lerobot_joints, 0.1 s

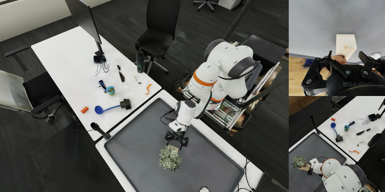R joints -28 21 12 -149 -51 212 7, 528 31 77, 56 30 -77, -48 88 0, 88. Camera 771 -6 1002, -35 -38 -86, -74 67 0
{"j1.pos": -27.7, "j2.pos": 21.1, "j3.pos": 11.5, "j4.pos": -149.0, "j5.pos": -51.2, "j6.pos": 211.6, "j7.pos": 6.7, "grip.pos": 100}

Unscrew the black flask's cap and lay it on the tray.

{"j1.pos": -28.6, "j2.pos": 20.1, "j3.pos": 12.2, "j4.pos": -149.2, "j5.pos": -52.5, "j6.pos": 211.1, "j7.pos": 8.5, "grip.pos": 100}
